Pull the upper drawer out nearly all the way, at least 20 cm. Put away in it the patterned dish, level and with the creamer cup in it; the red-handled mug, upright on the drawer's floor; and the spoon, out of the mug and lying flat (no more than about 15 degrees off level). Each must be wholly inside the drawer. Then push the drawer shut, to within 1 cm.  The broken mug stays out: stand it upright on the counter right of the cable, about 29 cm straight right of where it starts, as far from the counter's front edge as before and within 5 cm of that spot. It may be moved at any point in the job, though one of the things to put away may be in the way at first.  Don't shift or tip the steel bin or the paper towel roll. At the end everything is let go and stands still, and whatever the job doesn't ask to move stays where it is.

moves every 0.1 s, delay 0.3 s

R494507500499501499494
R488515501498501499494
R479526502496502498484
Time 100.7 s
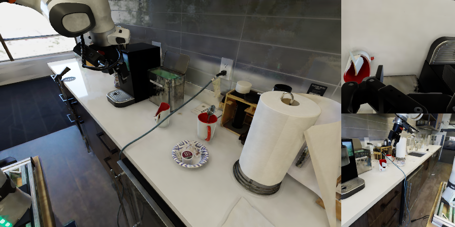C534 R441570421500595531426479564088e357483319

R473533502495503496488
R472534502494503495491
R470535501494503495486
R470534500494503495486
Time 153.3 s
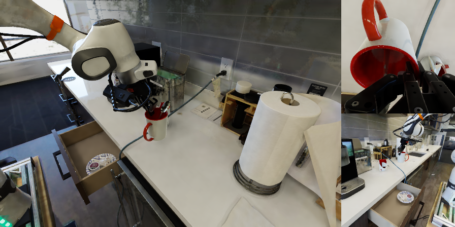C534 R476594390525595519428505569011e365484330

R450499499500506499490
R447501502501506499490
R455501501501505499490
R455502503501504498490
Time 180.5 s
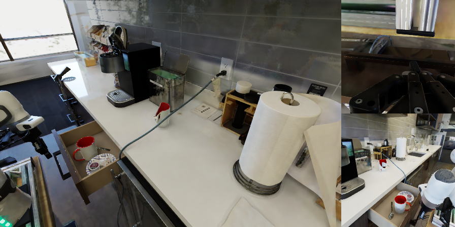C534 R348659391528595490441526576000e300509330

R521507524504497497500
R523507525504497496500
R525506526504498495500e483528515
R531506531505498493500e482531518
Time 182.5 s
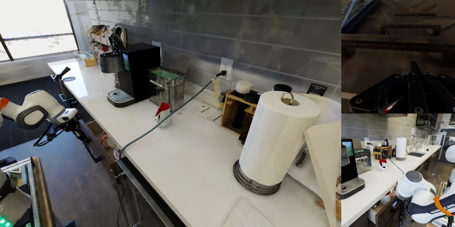C534 R383663423545589505446523581000e295531361

R528504524504497493500e500528518
R523504521503497494500
R522504520503497494500
R522503518503497494500
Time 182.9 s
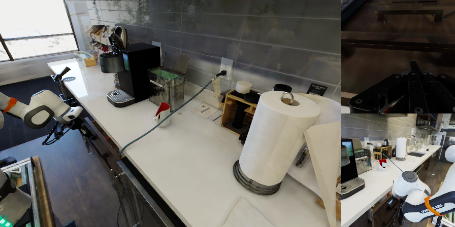C534 R389663429548587508447522582000e296534365

R522503518503497494500
R522503518502497494500
R520503516502497494500
R521503516502497494500
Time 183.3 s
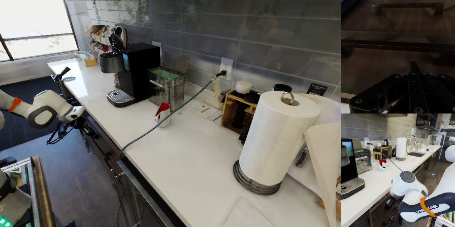C534 R392663432549587509447522582000e296537367

R521502516502497494500
R520502515502497494500
R518502514502497495500
R516502512502497495500
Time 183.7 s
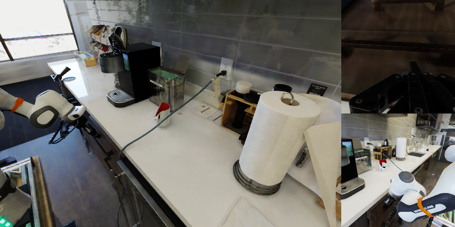C534 R394663433550586510447522582000e297538369

R515502511502497495500
R514502511502497495500
R514503510502497495500
R513503509501498496500
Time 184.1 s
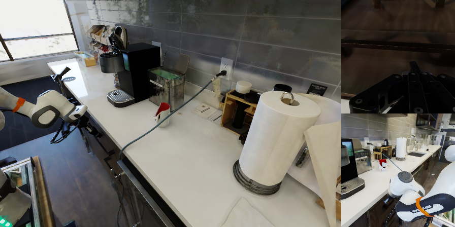C534 R395663434551586510447522582000e297539370

R511502507501499497500
R507502504
R503502501
hold
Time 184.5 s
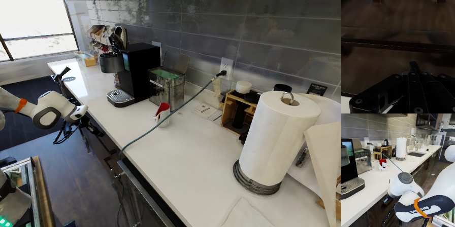C534 R397663436553584512446522581000e297541371

hold
hold
hold
hold
